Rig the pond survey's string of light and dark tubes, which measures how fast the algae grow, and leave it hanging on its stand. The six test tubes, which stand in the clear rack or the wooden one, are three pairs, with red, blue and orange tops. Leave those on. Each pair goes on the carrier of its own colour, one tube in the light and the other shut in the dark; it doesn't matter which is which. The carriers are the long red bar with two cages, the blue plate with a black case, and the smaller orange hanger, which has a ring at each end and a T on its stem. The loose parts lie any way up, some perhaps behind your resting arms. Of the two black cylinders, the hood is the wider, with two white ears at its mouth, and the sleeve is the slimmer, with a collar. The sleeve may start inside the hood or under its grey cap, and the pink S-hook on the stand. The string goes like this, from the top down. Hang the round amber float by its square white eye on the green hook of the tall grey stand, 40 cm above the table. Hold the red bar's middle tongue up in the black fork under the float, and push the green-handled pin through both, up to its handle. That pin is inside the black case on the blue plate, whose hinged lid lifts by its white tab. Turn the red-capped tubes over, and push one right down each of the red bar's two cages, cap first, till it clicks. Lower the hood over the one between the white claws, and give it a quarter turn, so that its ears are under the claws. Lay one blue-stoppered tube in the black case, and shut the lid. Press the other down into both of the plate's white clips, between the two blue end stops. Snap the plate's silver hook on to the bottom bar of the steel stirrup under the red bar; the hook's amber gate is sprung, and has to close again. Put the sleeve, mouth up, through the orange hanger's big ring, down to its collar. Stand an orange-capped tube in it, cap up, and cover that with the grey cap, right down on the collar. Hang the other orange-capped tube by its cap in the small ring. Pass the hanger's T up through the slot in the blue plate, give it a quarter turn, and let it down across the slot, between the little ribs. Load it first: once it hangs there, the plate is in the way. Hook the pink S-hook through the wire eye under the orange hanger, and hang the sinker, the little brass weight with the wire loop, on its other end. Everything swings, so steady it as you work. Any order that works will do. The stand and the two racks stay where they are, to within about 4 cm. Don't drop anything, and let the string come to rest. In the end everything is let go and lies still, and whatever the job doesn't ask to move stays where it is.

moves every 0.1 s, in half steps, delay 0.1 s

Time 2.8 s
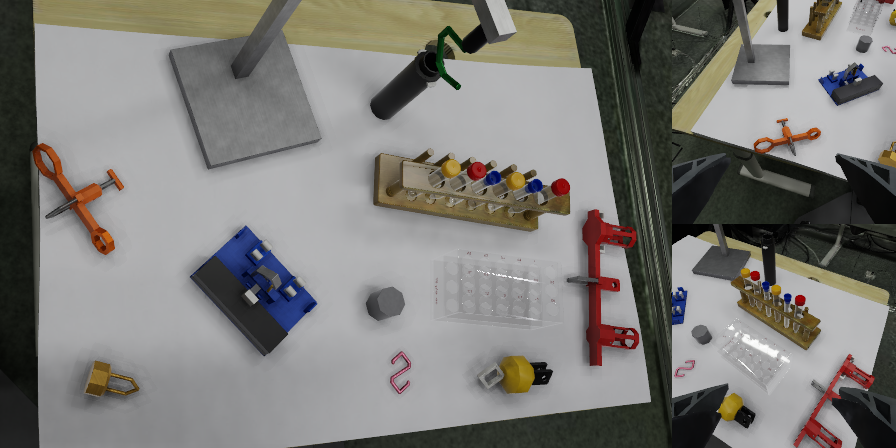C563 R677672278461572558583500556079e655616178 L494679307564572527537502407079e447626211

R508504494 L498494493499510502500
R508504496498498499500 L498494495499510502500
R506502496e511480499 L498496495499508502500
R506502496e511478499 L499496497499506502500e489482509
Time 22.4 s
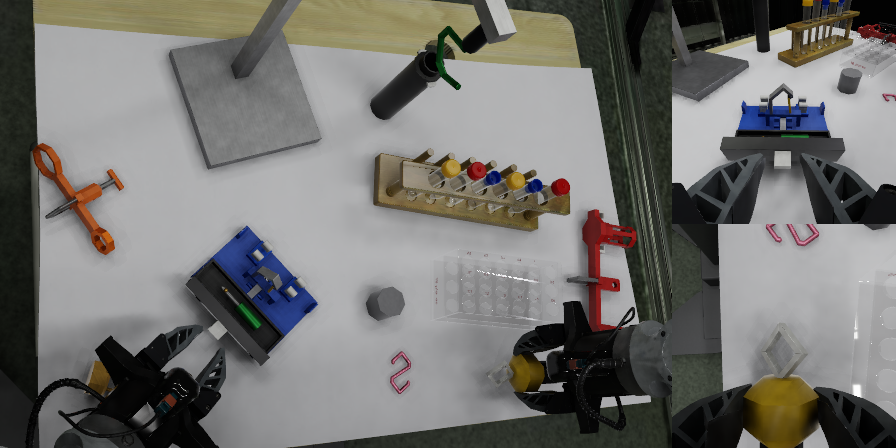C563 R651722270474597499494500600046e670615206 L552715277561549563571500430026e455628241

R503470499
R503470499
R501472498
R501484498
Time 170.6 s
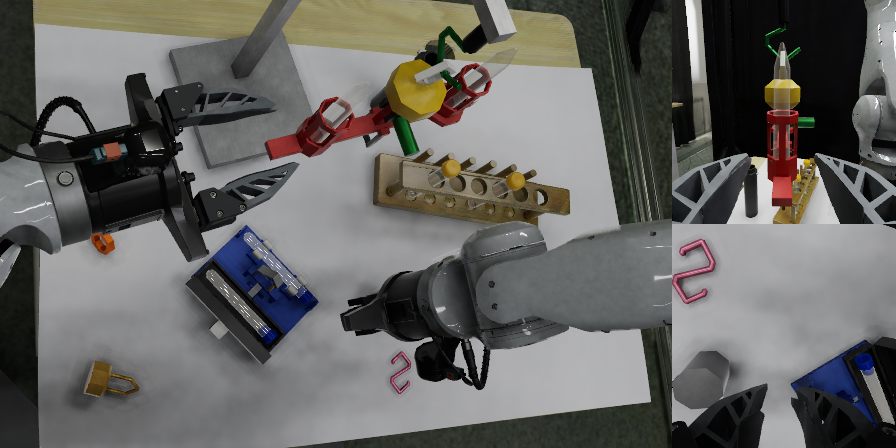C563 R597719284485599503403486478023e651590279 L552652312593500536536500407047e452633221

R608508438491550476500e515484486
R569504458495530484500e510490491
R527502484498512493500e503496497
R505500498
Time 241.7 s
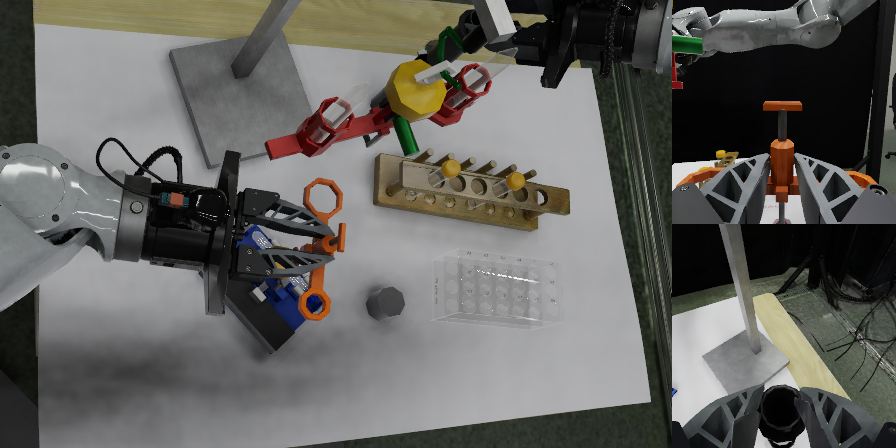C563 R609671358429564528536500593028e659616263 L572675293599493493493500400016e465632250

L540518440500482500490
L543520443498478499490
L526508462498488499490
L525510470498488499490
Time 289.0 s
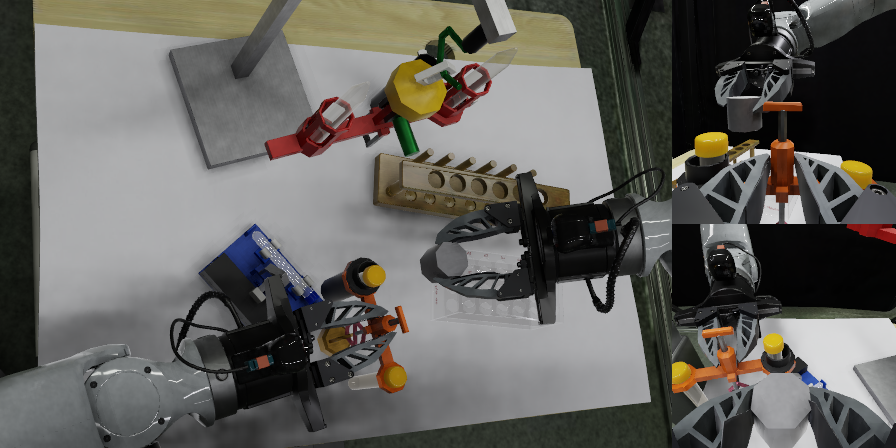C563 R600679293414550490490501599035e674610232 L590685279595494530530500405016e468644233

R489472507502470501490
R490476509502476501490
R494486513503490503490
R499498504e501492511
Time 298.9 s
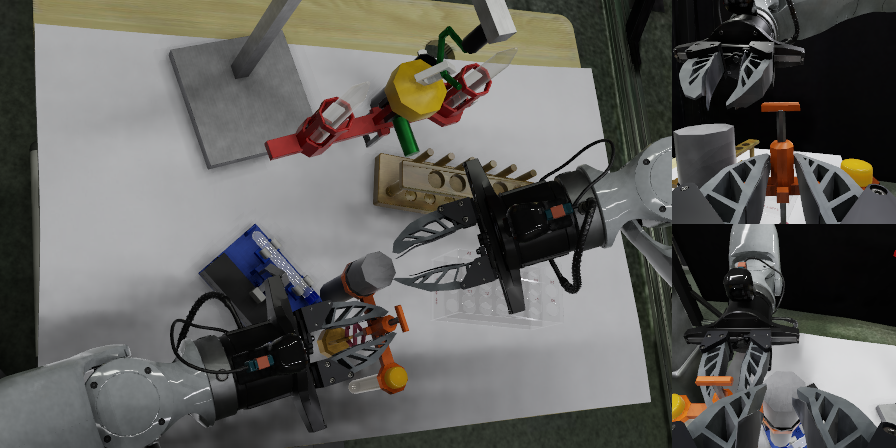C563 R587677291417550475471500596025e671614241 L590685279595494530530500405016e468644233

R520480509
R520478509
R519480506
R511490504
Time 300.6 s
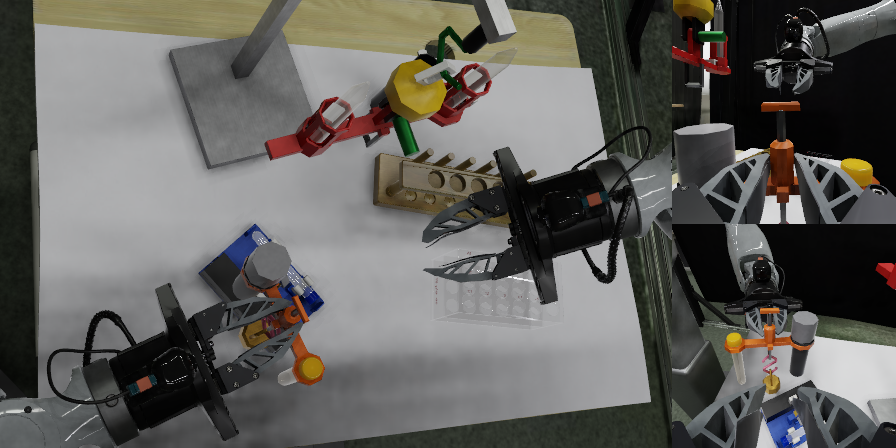C563 R592671293417550475471500596025e673610241 L565684280589486544544497410016e462643209

L412512478504490508490e484472442
L434510477502494507490e487476458
L460508486e492484474
L483502494e497494490
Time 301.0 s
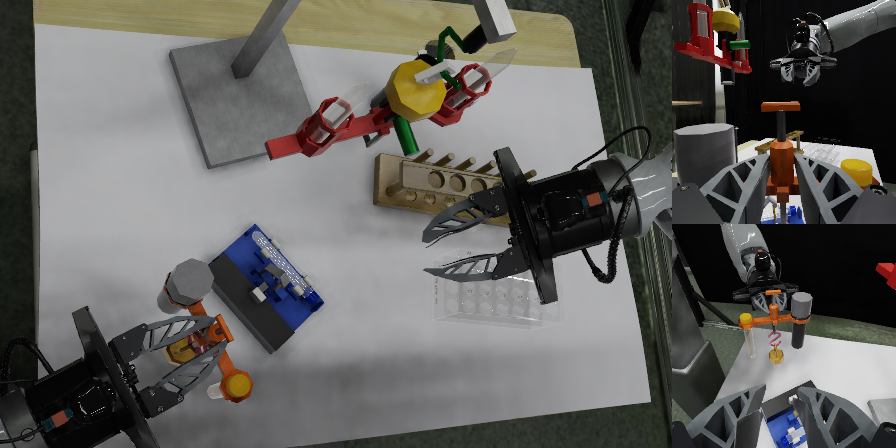C563 R592671293417550475471500596025e673610241 L547687275587490549549502413016e459638197

L496500499
hold
hold
hold
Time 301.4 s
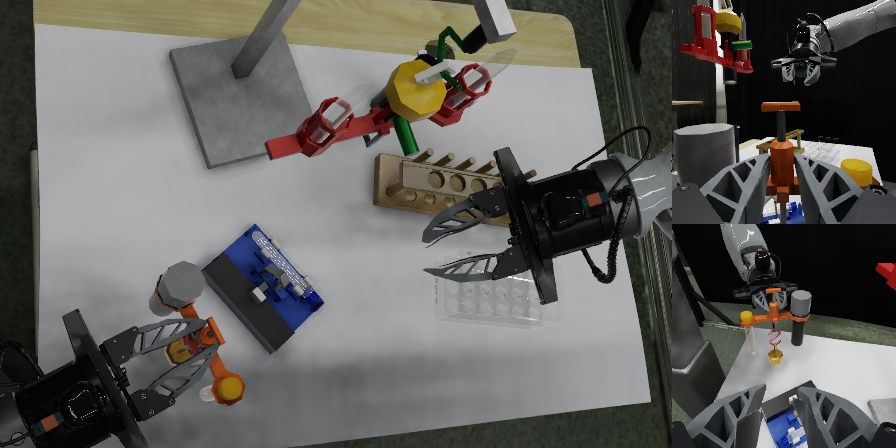C563 R592671293417550475471500596025e673610241 L546687275587490549549502413016e458637196

hold
hold
hold
hold
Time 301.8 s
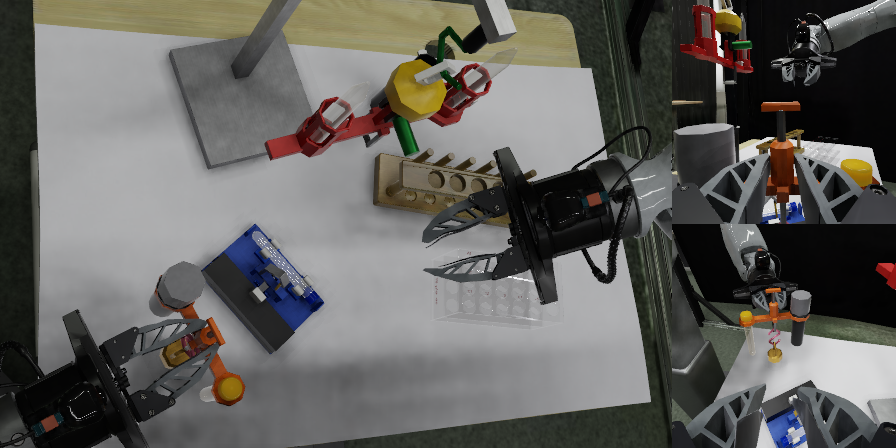C563 R592671293417550475471500596025e673610241 L546687275587490549549502413016e458637196

hold
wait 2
R491502501497512490500
R485504501496524482500
R483506494494526479500
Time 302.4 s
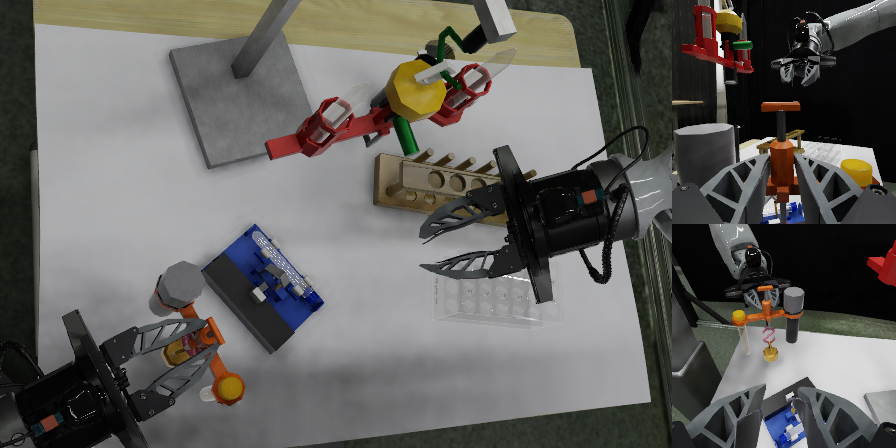C563 R591672294418553480478502597025e673608240 L546687275587490549549502413016e458637196

R484508492493526478500
R481512494493524478500
R479514493494524479500
R479518493494524479500
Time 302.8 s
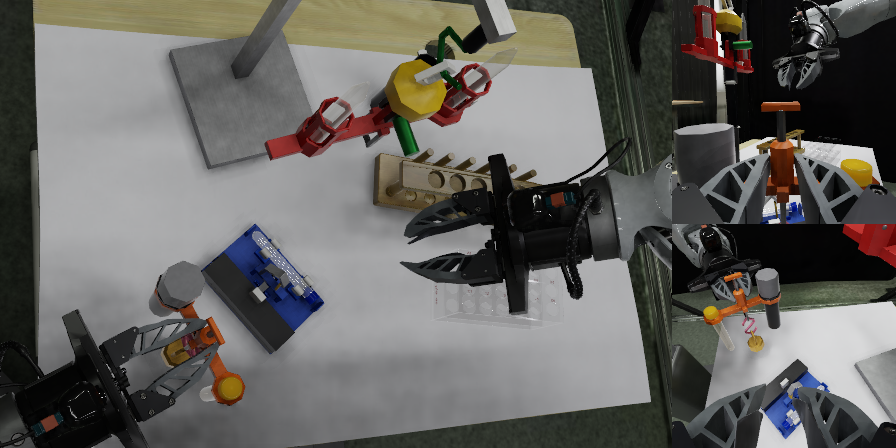C563 R588674294425565494499508600025e676601237 L546687275587490549549502413016e458637196

R482522492494524481500
R486514493496516488500
R486516493495514490500
R484522497494518485500
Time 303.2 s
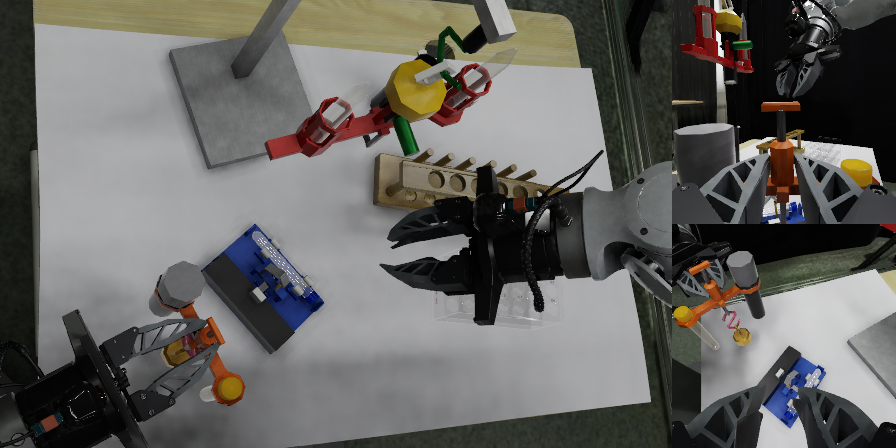C563 R585678294433574503516511598025e676601237 L546687275587490549549502413016e458637196

R481518494496516488500
R480518495498514489500
R484524497496518486500
R481522494496516488500
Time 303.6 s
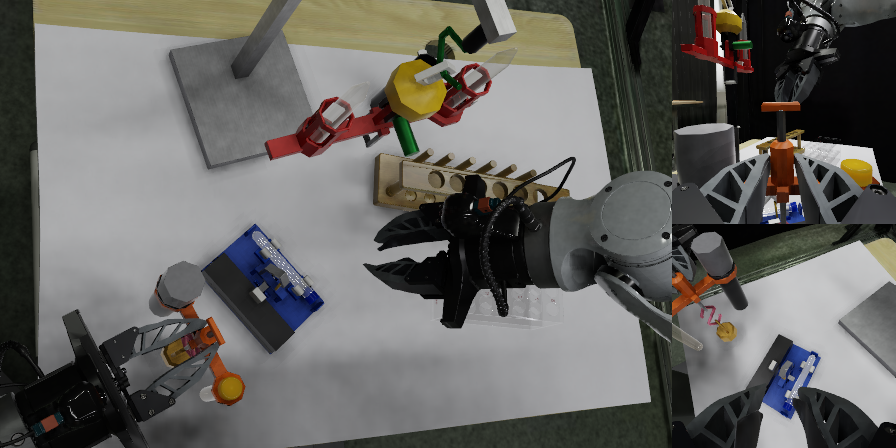C563 R583682294443581509530511595025e675605237 L546687275587490549549502413016e458637196

R481522494495516490500
R482524496495516490500
R481526494496516488500
R485514495496510492500
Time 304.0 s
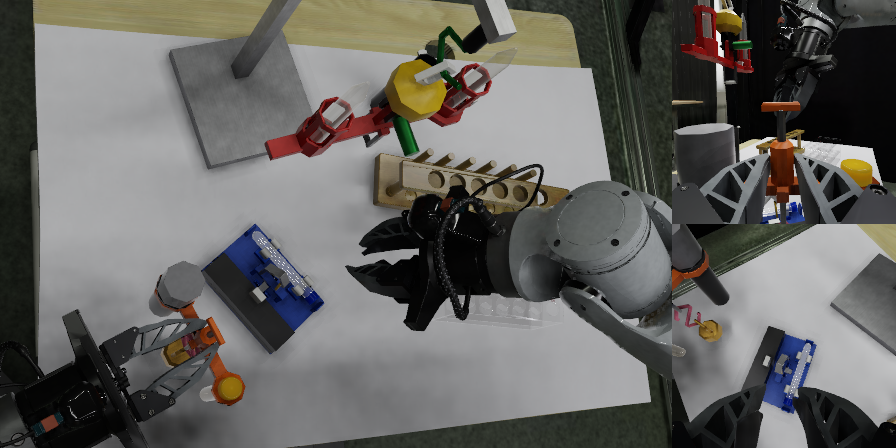C563 R581687294452587514543510590025e672613238 L546687275587490549549502413016e458637196

R483514494498508495500
R489522501497512490500e485524514
R485526495495514490500e481528519
R489522501499512491500
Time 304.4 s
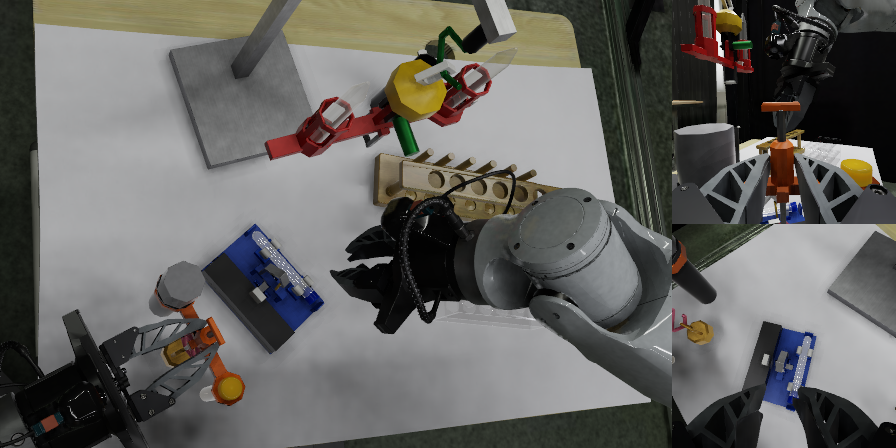C563 R579691293458590515550509586025e669619239 L546687275587490549549502413016e458637196

R485522499498510493500
R490522499496510492500e488502534
R491520501499508491500
R490518503501508492500
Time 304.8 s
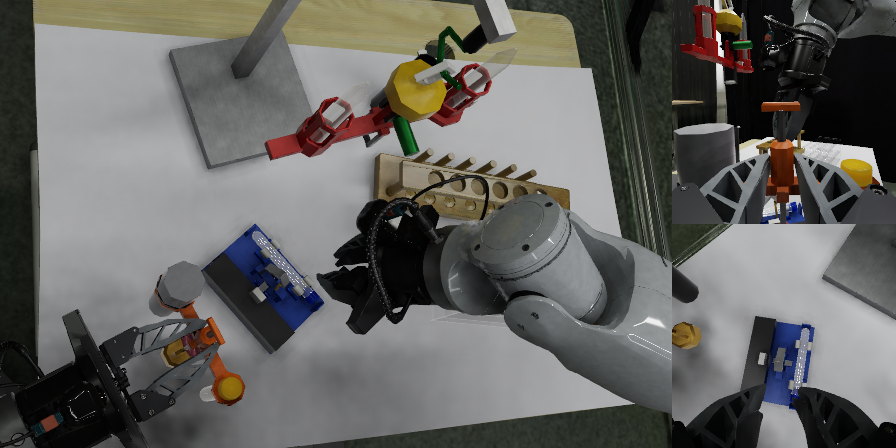C563 R578696293467593517559507580025e665622244 L546687275587490549549502413016e458637196

R490516499498506495500
R492514499498506495500
R496510501499504496500
R492510497499502497500
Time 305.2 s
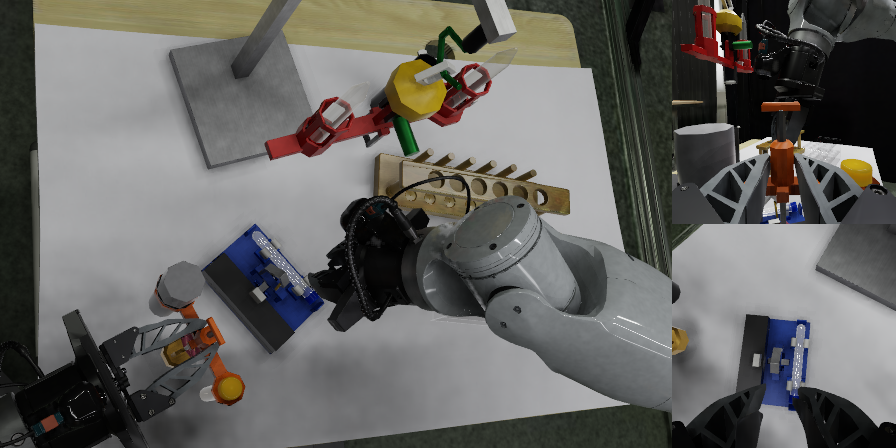C563 R576699293472594518564505577025e663624248 L546687275587490549549502413016e458637196

R496510501499504497500e494494523
R494510500499504496500e493490527
R499508504500504494500
R495508502
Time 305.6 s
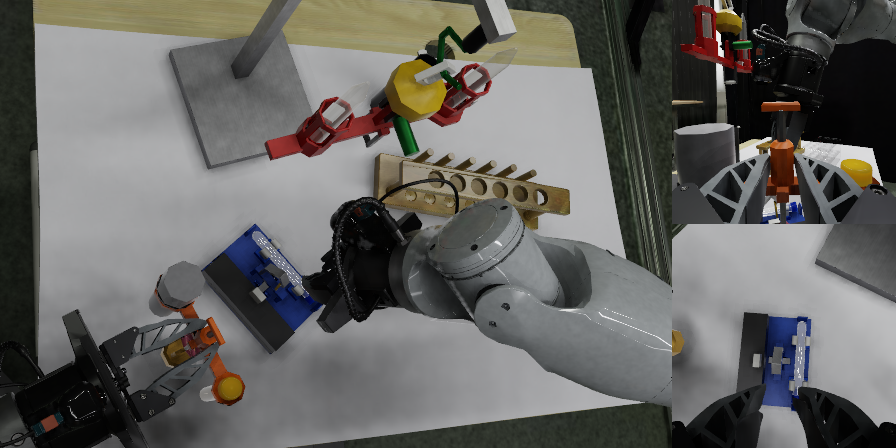C563 R576702293475595518567504574025e661624251 L546687275587490549549502413016e458637196

R496508501501502498500
R496508499499504497500e496488524
R495508496e496482530
R500504506501500496500
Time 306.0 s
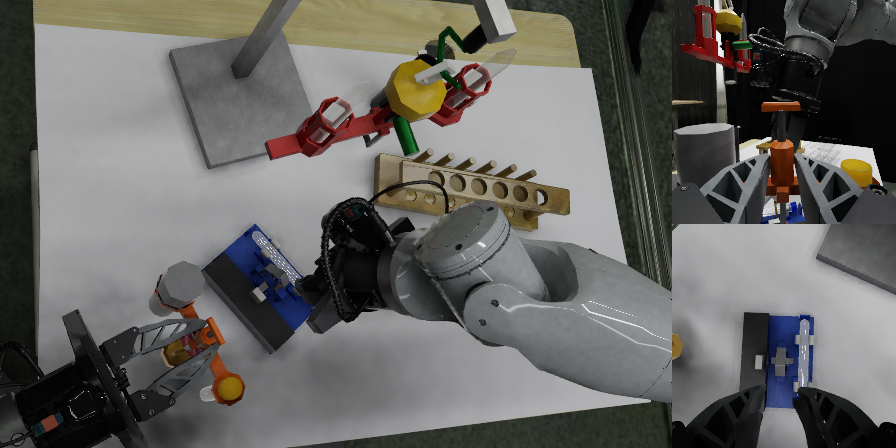C563 R575703293476596517569504573025e660624253 L546687275587490549549502413016e458637196

R501506504501502496500
R496506501501502498500
R494508498499502497500e493488525
R494508498499504497500e492484529
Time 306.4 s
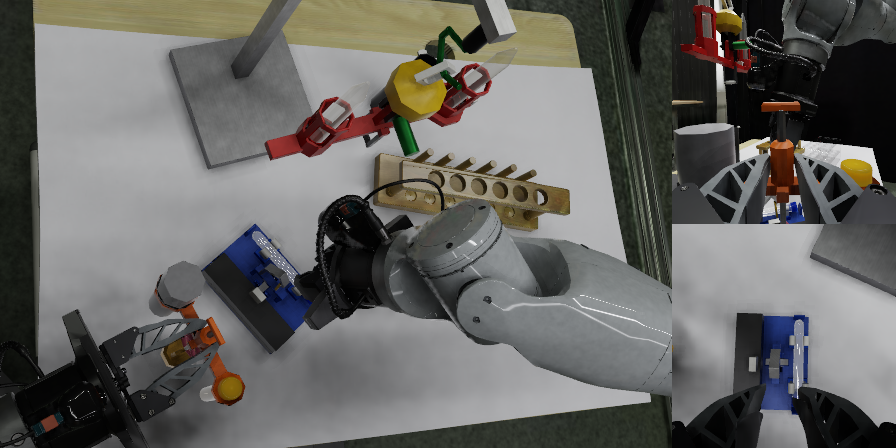C563 R575704294478596518570502572025e659624255 L546687275587490549549502413016e458637196

R498504506
R497504503501502498500
R497506501
R496504501e494492517
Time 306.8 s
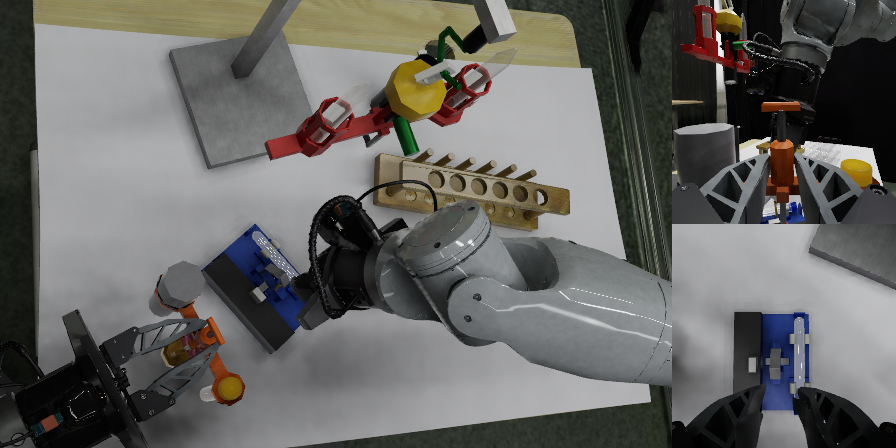C563 R575706293481596518572501570025e658622259 L546687275587490549549502413016e458637196

Re497490516
hold
hold
hold
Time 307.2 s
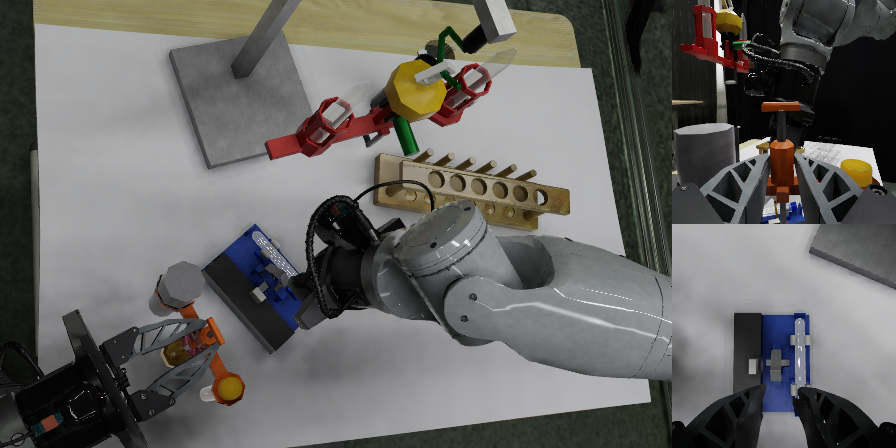C563 R574706294481596518572501570025e658621260 L546687275587490549549502413016e458637196

hold
R496510501
R490522503
R489528502
R489526501e483502519
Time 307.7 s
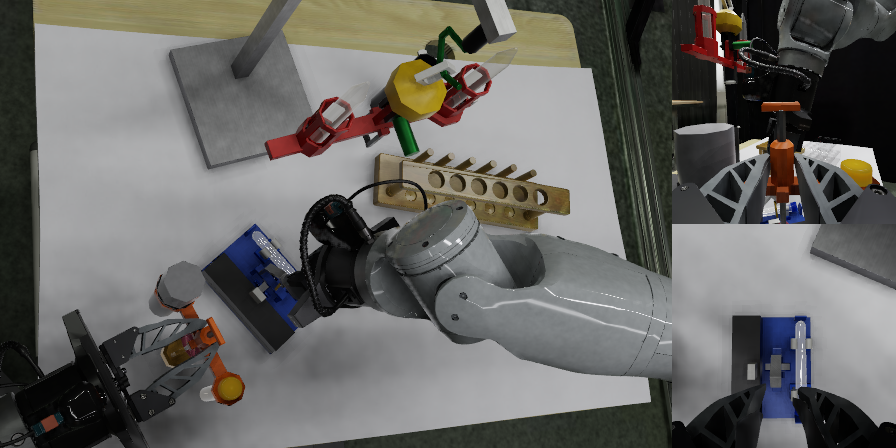C563 R573709294481596519572501570025e656622261 L546687275587490549549501413016e458637196

R491526501e484498522
R492526506
R490528505
R491520501
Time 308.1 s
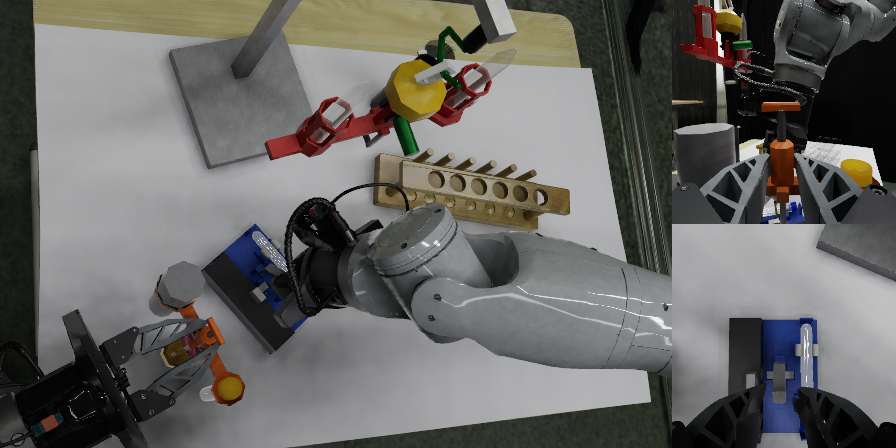C563 R571714295481596518572501570025e654623264 L546687275587490549549501413016e458637196

R494520500
R495522502
R497516501e489496513
R499506497e494492513
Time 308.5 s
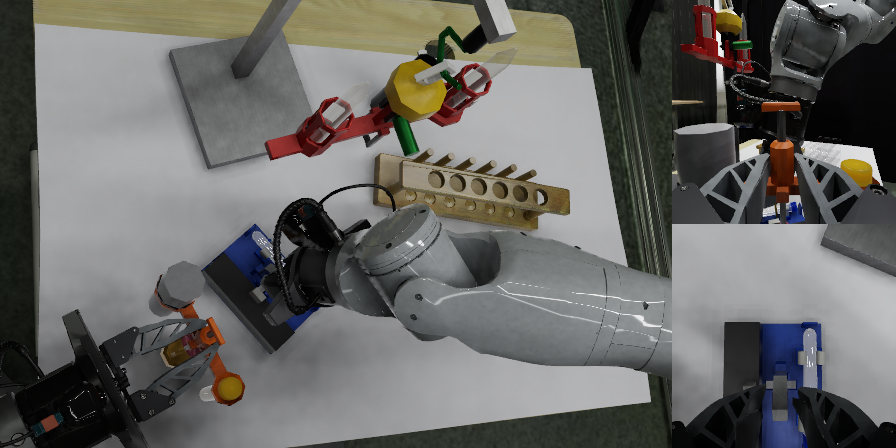C563 R570718295480596518572501570025e652624265 L546687275587490549549501413016e458637196

hold
hold
hold
R498500499500498500474
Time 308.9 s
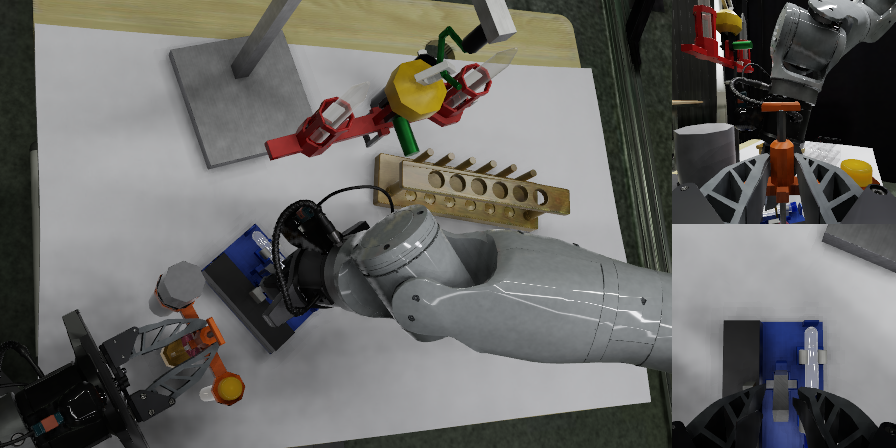C563 R570719295481596518572501570025e651623266 L546687275587490549549501413016e458637196

R498500499500498500474
R500500500500500500487
R500500500501500498491
R500500500501500498491
